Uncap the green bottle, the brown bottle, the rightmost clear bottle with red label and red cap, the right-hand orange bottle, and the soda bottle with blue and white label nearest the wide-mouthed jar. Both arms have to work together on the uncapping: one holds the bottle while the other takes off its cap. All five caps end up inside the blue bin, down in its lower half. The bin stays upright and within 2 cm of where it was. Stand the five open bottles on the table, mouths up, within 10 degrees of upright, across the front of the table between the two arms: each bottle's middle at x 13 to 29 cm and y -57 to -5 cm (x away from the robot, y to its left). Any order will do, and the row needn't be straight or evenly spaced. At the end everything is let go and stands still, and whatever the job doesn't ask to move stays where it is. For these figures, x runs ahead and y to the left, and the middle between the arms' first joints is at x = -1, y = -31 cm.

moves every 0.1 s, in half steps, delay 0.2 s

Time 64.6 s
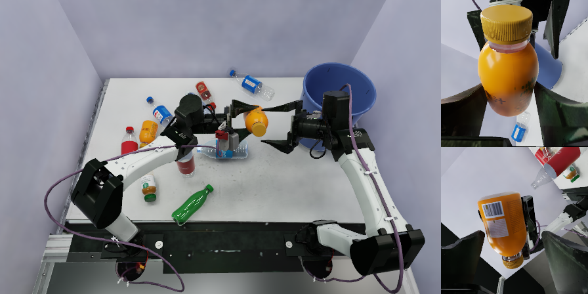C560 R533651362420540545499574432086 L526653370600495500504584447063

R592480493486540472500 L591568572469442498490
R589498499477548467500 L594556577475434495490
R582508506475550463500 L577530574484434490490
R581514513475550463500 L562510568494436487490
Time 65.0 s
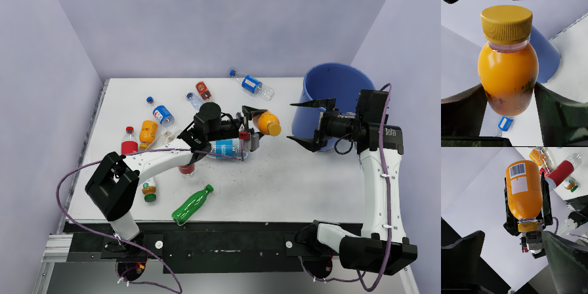C560 R549646361433549556492570429086 L539668376598502520511577437063

R568510512481542468500 L542492555498446484490
R560508512486536474500 L529484544502456484490
R544502512493524483500 L512472531502470484490
R530494512500516486500 L503464522504480485490
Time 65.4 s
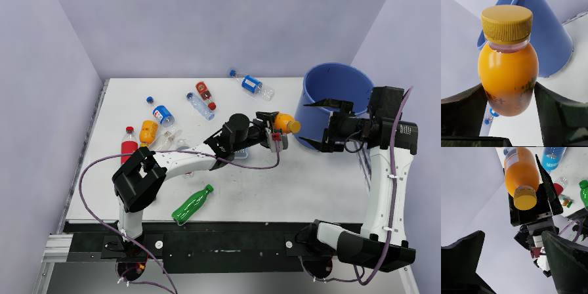C560 R557648362452565559486561422086 L549675382590505544526575439063

R520488513505510489500 L502458514504490485490
R516484512509506491500 L503456508506494485490
R512480512511504492500 L507458503504498485490
R512478512511504492500 L508460503504500485490
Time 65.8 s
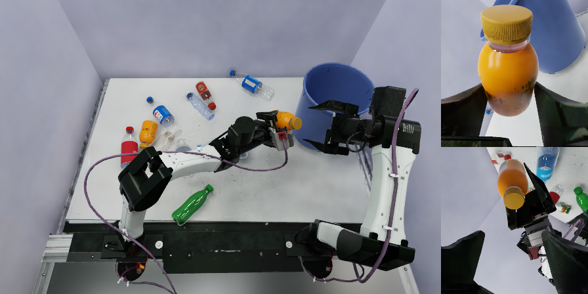C560 R560650361457569558484557420086 L549675385586504551531575441063

R512478514513504492500 L508462501504500487490
R512478514513504492500 L510462501504500487490
R512478514513504492500 L510462501504502487490
R510478515513504492500 L510462501504502487490
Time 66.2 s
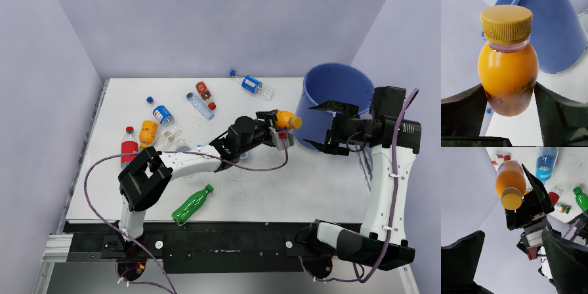C560 R560650361457569558484557420086 L548675385585504552532575442063

R512478514513504492500 L510464499504502487490
R510478515513504492500 L510466499504502487490
R510478515513504494500 L510466499504502487490
R510478515513504494500 L510466499504502487490
R510478515513504494500 L510466499504502487490
R510478515513502492500 L510466499504502487490
R510478515513502492500 L508468499505502489490
